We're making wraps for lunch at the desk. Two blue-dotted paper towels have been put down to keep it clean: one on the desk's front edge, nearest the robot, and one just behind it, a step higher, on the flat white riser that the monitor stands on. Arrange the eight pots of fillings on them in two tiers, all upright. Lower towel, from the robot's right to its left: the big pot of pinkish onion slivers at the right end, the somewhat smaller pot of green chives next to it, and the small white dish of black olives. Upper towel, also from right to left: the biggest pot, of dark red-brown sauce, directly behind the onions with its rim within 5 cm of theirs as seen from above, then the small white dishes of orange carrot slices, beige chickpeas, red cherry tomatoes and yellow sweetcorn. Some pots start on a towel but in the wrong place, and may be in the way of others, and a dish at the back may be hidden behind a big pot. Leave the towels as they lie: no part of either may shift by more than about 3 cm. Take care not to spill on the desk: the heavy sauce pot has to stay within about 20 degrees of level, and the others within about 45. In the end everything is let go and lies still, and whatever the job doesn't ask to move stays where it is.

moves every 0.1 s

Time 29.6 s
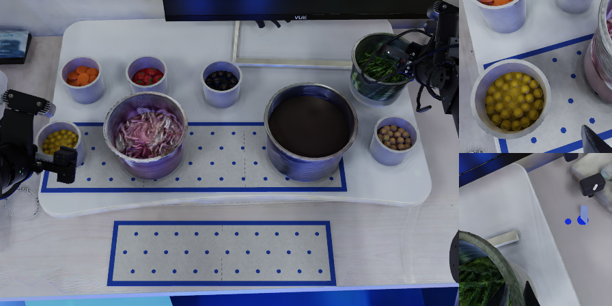C560 R583687407499570571593528474012 L426691362519571568597499474087

R500494501
R500495500
R500496500
hold
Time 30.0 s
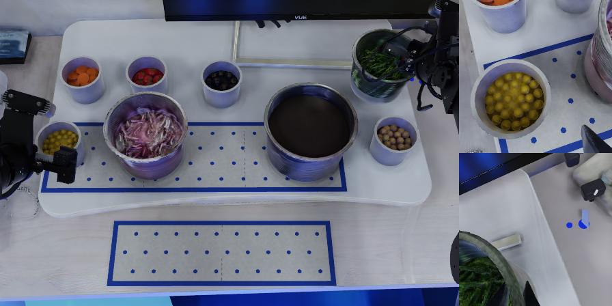C560 R583686407499569573593528475012 L426691362519571568597499474087

hold
hold
hold
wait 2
R499489501 L500498490
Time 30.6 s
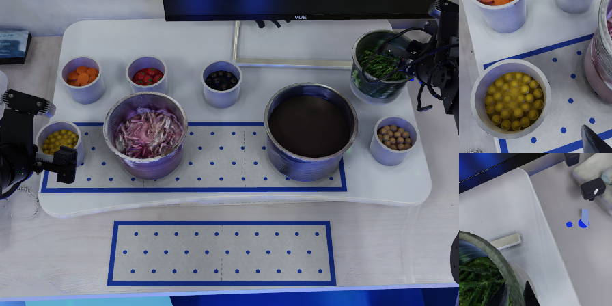C560 R583685407499569572593528475012 L426691361519571568597499474087

R498478501499498500490 L500497481501499500500
R494470499500496500490 L500495472
R490475495498495500490 L499494470502498500500
R486481489496495500490 L499494469502497500500
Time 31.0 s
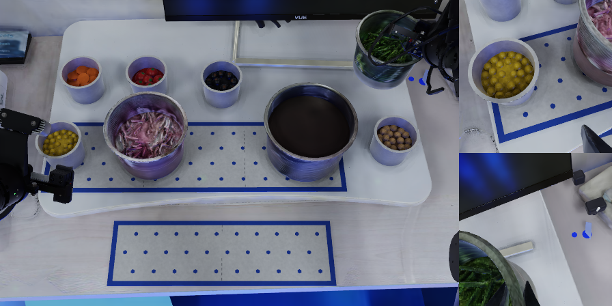C560 R582672407496567574594528479012 L427689351519569570597499475087

R483480486497495500490 L499494468502497500500
R477484482497494501490 L499495468501497500500
R475481479499494501490 L499496467501497500500
R474482477500494500490 L499496467501497500500
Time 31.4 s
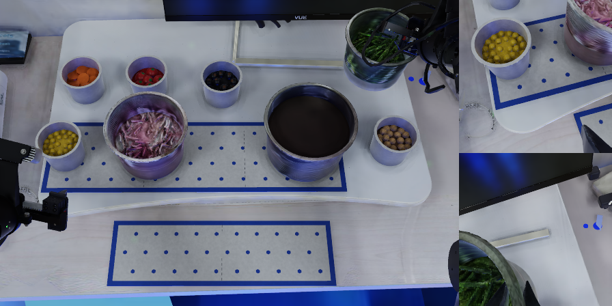C560 R574665400491568572595528485012 L427686339517567572598499478087

R474488476499493500490 L499496467501497500500
R474493476498493500490 L499497468501497500500
R474494476499493500490 L499498468501497500500
R474496475499493500490 L499498471
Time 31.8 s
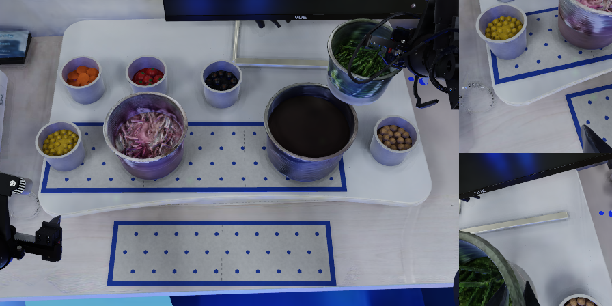C560 R565661390485569571596528493012 L427683327515565575598499481087

R473496475500493500490 L499499475
R473498476500493500490 L499502486
R473498476500493500490 L499504494
R473500476500493500490 L499504499
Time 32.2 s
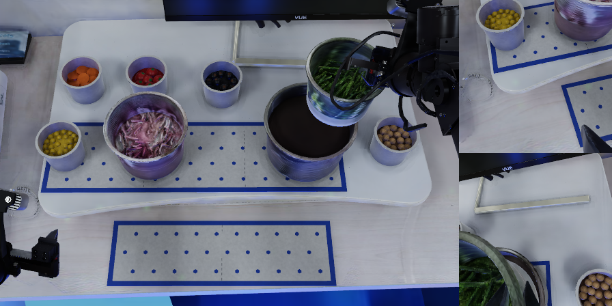C560 R556660381480569569596528501012 L427682322515565575598499481087

R473501476500492500490 L499503499
R473502477500492500490 L499503499
R473503477500493500490 L499503499
R472505477500493500490
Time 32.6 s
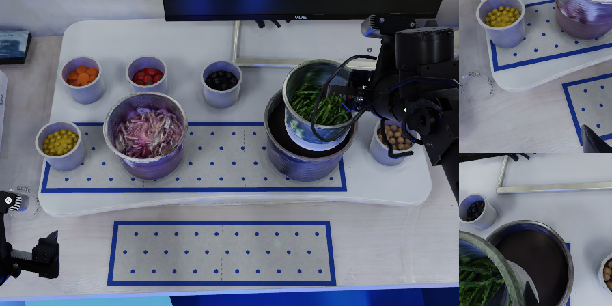C560 R545660370472569567595528511012 L427683322514565574598499482087

R473506477500493500490
R474507478500493500490
R474508478500493500490
R474510479500494500490
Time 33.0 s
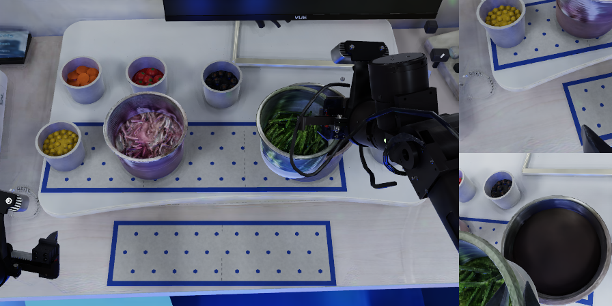C560 R534662360465569563593528522012 L427683322514566574598499482087

R474512479500494500490
R475514481500495500490
R475516482500495500490
R475518484500495500490
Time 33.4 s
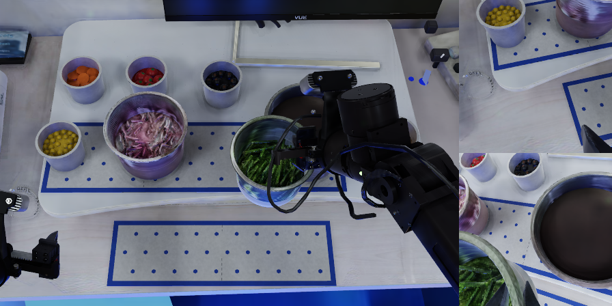C560 R524667352459569560591528530012 L427683322514566574598499482087

R476520485500495500490
R477523487500495500490
R478525489500495500490
R479528492500496500490
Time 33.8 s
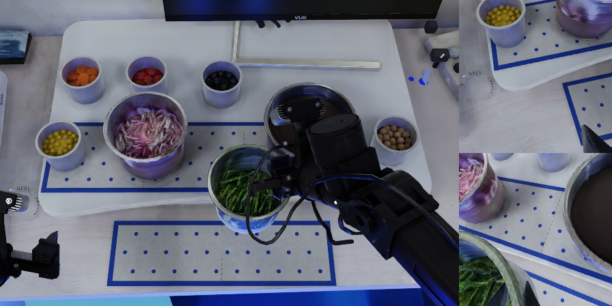C560 R516676346454569556588528538012 L427683322514566574598499482087

R480529494500496500490
R482531497500496500490
R483534498500496499490
R483536498500495499490
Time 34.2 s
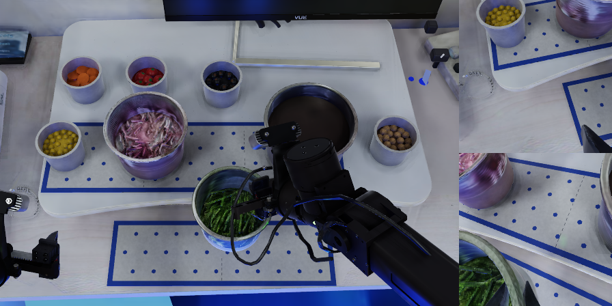C560 R509687343451569553586528543012 L427683322514566574598499482087

R483535498500495500490
R484534498500496500490
R483534497500495500490
R484534497500495500490
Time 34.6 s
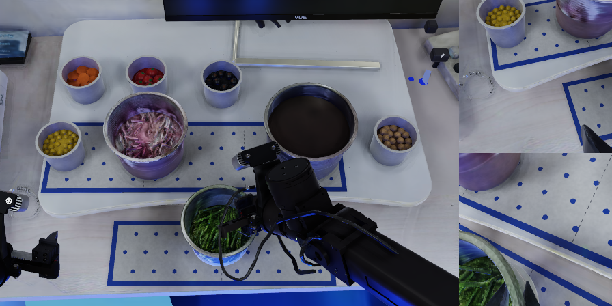C560 R504700342448569551583528547012 L427683322514566574598499482087

R485535497500496500490
R488530497
R490525498
R494519500
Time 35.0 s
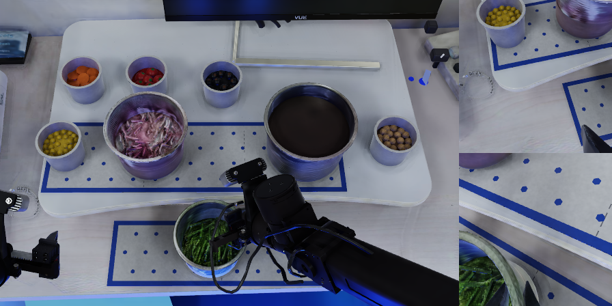C560 R500710341446569549582528551012 L427683322514566574598499482087

R497517500
R499511500500500500529
R499507500499500500529
R500507499499500499522
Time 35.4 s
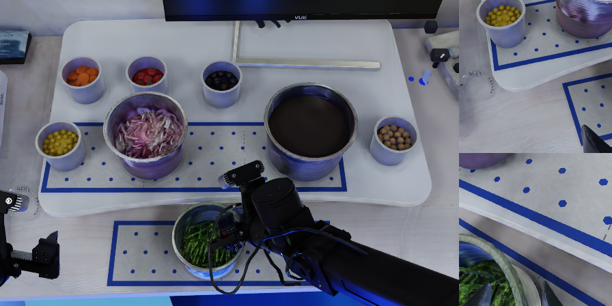C560 R499711341445567550581529551038 L427683322514566574598499482087

R502509498498501498505
R502510498498501498500
R503510498497501497500
R502508498498501498500
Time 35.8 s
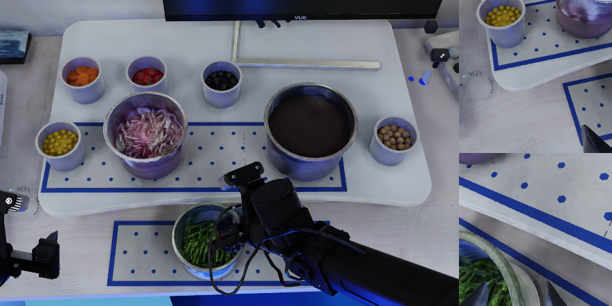C560 R499712341445568549581528551040 L427683322514566574598499482087

R505495499
R507484501
R508477501
R506478500
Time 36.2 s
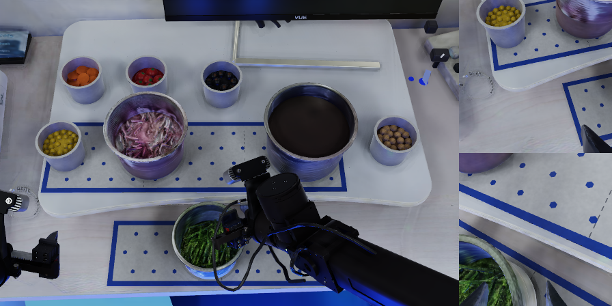C560 R502707341447568550582528549040 L427683322514566574598499482087

R505484498
R503490498
R502491498
R502491498
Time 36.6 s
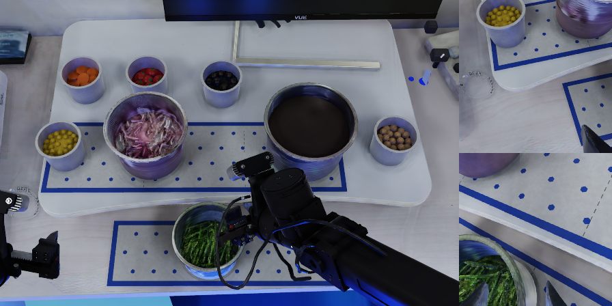C560 R503704341447569549582528549040 L427683322514566574598499482087

R502490498
R502490499
R502490499
R502490498
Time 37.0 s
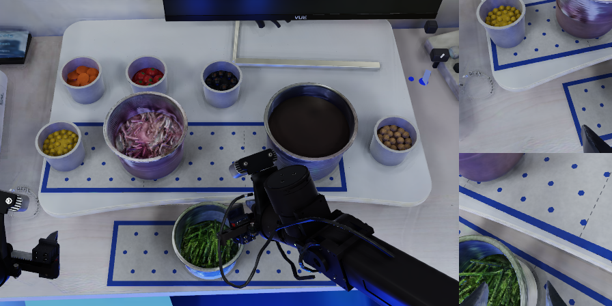C560 R504701340447569549582528549040 L427683322514566574598499482087

R501492498
R500495499
R500497500
R499497500
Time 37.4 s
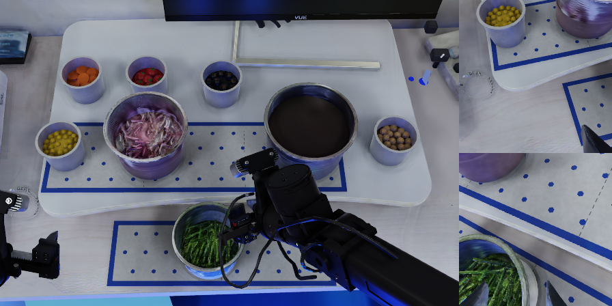C560 R504700340447569549582528549040 L427683322514566574598499482087

R499497500
R500498500
hold
hold
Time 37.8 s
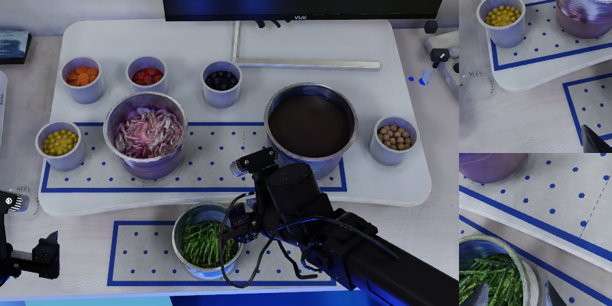C560 R504699340446569549582528550040 L427683322514566574598499482087

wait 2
R490495504501497498500
R481491508503495496500
R473489510505492494500
R473492511506491492500
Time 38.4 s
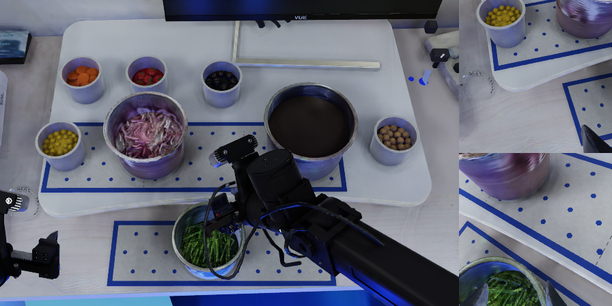C560 R496694343445568548578523558040 L427683322514566574598499482087

R473491511508490491500
R472490511509489490500
R472490511510488490500
R472490512510488490500
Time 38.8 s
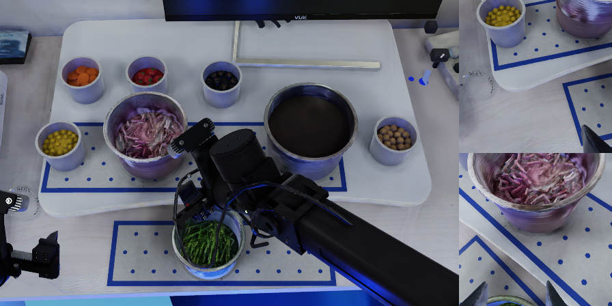C560 R485689347444568548571510569040 L427683322514566574598499482087

R473490512510487490500
R472490511511487491500
R471492511511487491500
R471495511511488492500
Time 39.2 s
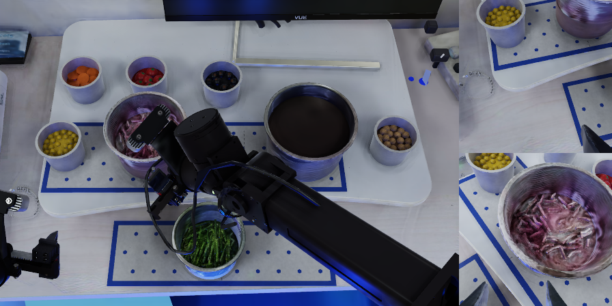C560 R472683352442566548557491582040 L427683322514566574598499482087

R482499507507492494500
R485501507505494496500
R485500508505495497500
R483500507505495497500
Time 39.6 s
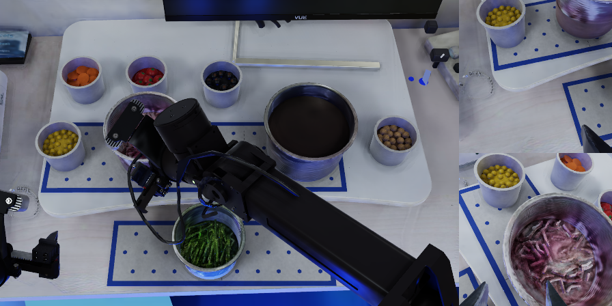C560 R465681355440564548549482585040 L427683322514566574598499482087

R485501504504496497500
R492502502502498498500
R494503503501499498500
R494503504501499498500
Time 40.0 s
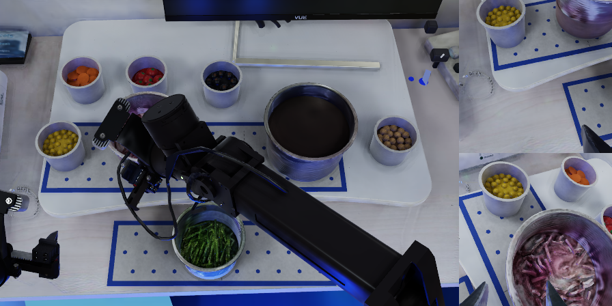C560 R462681356439564548546479586040 L427683322514566574598499482087

R493503503502498498500
R493504502
R492503503502499499500
R492503503502499499500
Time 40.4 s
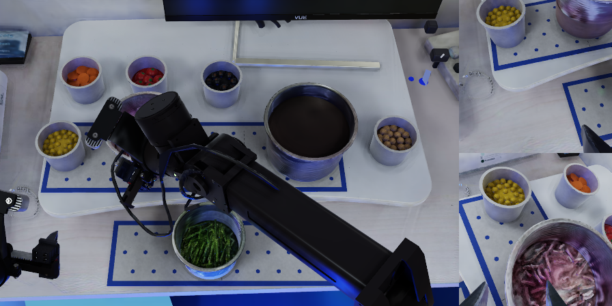C560 R459681357439563548543476587040 L427683322514566574598499482087

R495503502
R498503501
R499503501
R499502501
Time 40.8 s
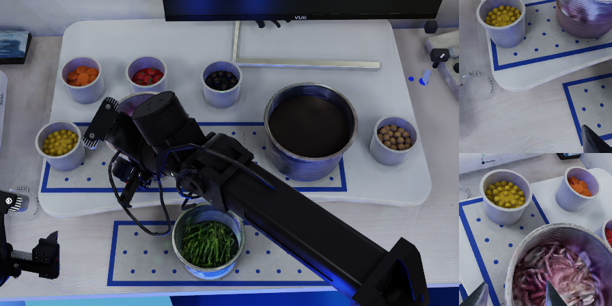C560 R458681358439563548542475587040 L427683322514566574598499482087

R499503501
R500503500
R500503500
hold
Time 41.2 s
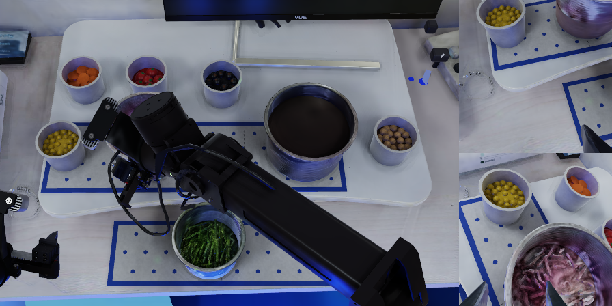C560 R458681358439563548543475587040 L427683322514566574598499482087

hold
R493509503
R487517506
R484522509
R484521511
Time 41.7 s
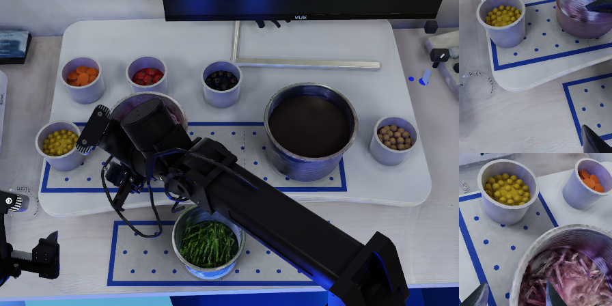C560 R454689360440565547542475587040 L427683322514566574598499482087

R490517512
R495517510
R498512508
R500510507
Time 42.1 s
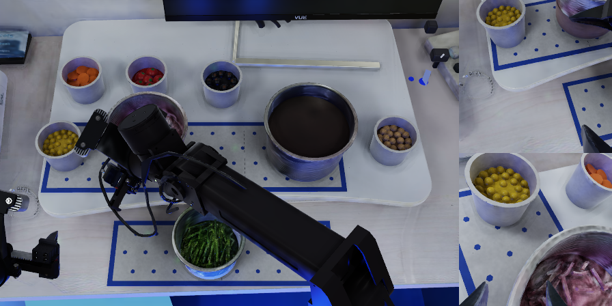C560 R452696363440564548543475587040 L427683322514566574598499482087

R500506504500499501460
R500501502500499501460
R500499501500499501475
R499501498499499500486
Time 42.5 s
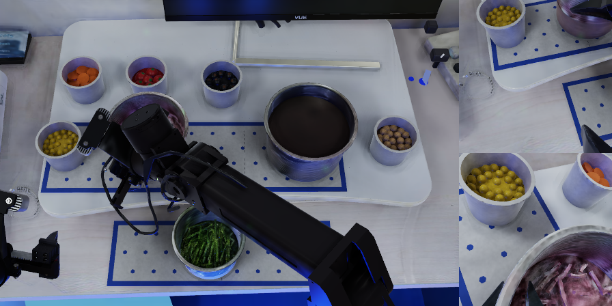C560 R452696364440563549543474586016 L427683322514566574598499482087

R498501497499499500486
R499501497499499500486
R499495497
R499490497
R500481497
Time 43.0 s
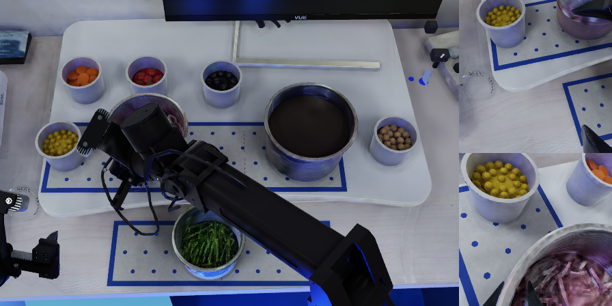C560 R452696363440565547542475587015 L427683322514566574598499482087

R501473498
R502467497502501503487
R504462496504502504488
R503464500505502504489
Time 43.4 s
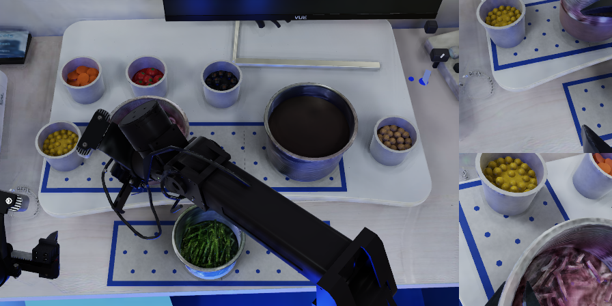C560 R454693359442568544541478589013 L427683322514566574598499482087

R500469505506502505489
R499477507506502504490
R500478507506502504490
R499478507506502504490
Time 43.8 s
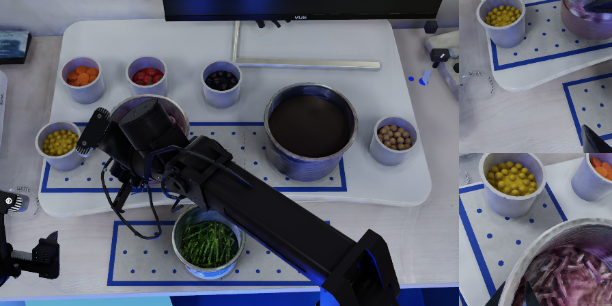C560 R454692359441568544541479589013 L427683322514566574598499482087

R499477507506502504490
R499478507505502504490
R499484505504501503490
R499492503
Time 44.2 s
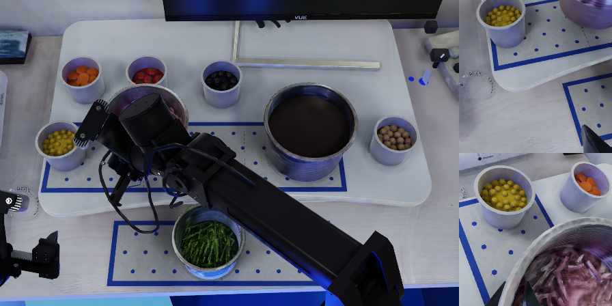C560 R453686360440564547543476587013 L427683322514566574598499482087

R500498501
hold
hold
R507498493500501500490
R514495485500502500490
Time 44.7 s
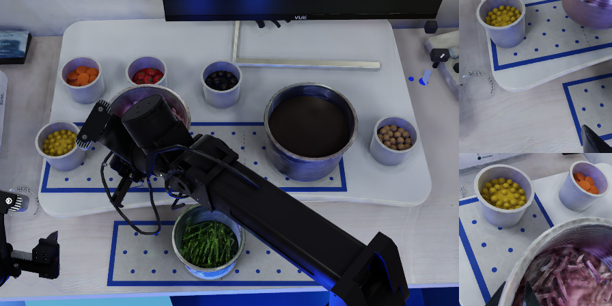C560 R456686359440564548544476587013 L427683322514566574598499482087

R520492479500504500490
R520491477501505501490
R522493477500506501490
R523495478500506500490
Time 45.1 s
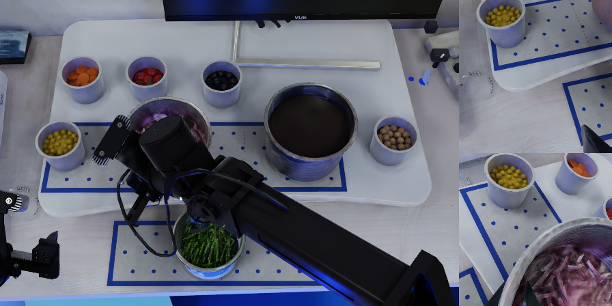C560 R464682350443564552549476584013 L427683322514566574598499482087

R526496480500507500490
R527497480500507500490
R528498481500508500490
R528499482500508500490
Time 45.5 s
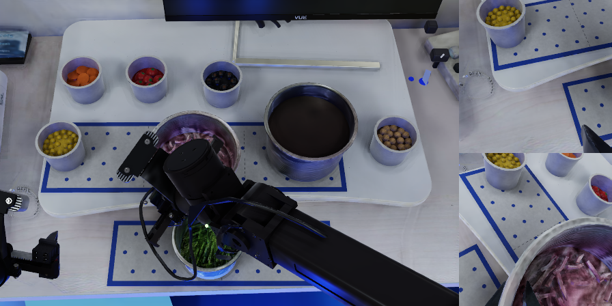C560 R475679342447563557556475579013 L427683322514566574598499482087

R529500484500508499490
R530500485499508499490
R532502487499509499490
R534504487499509499490
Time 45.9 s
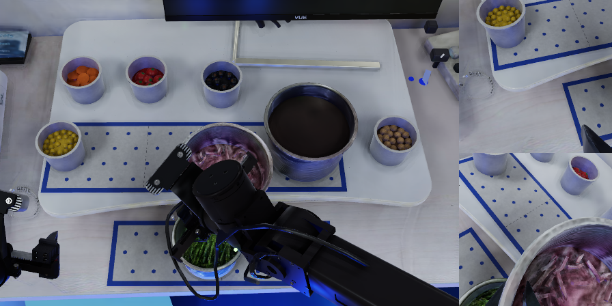C560 R486676336452562562563476574013 L427683322514566574598499482087

R535507488499509498490
R536507489499508498490
R536509491499509498490
R537512491499509497490
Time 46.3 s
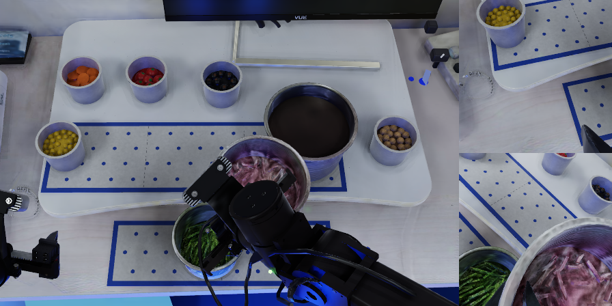C560 R499676332457561566570476568013 L427683322514566574598499482087

R536516491498508497490
R535518490498508497490
R532524491498508497490
R530528493499508498490
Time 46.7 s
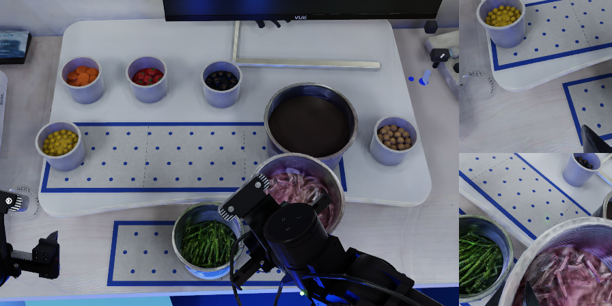C560 R511681328463562569575476562013 L427683322514566574598499482087

R523534497499508498490
R516536499500507498490
R509538502500507499490
R506540503500507499490
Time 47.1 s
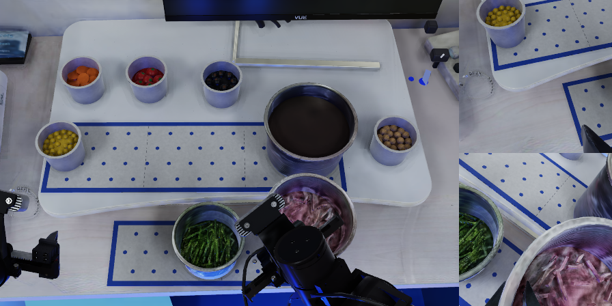C560 R516691327468562571579476557013 L427683322514566574598499482087

R505540503500506498490
R505539502499505498490
R504533502499504498490
R504528502500503498490
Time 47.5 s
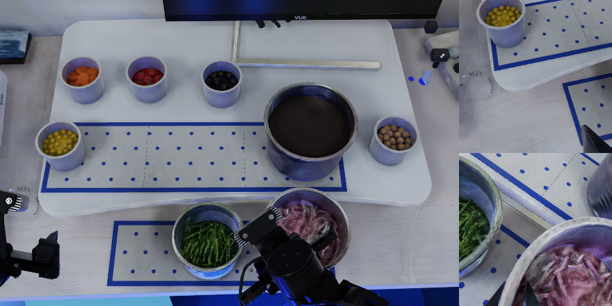C560 R516704328470563572581477554013 L427683322514566574598499482087

R505522501500503498490
R505520500500502498490
R506515500499502497529
R506511500499502497529
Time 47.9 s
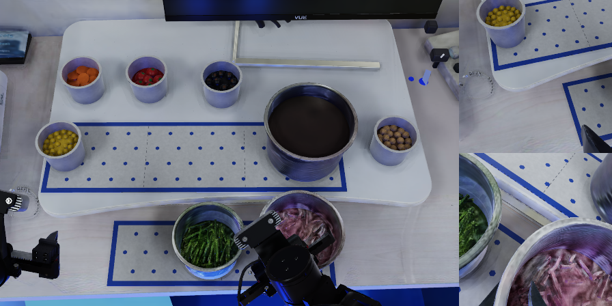C560 R516707328470561574582476552019 L427683322514566574598499482087

R506511498498502496521
R506515495496501496500
R505517494495500496500
R505517493495500496500
